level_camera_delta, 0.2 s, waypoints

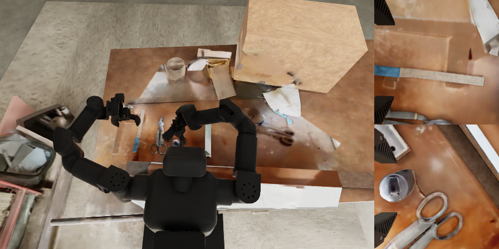R -76 1268 550, -12 99 -12, -76 -2 65, 82. L -362 1177 616, 0 100 0, 100 0 5, 108. Camera 1324, 0 88 47, 100 0 0

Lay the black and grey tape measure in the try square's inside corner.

R499524498498500499499 L500500500500500500499
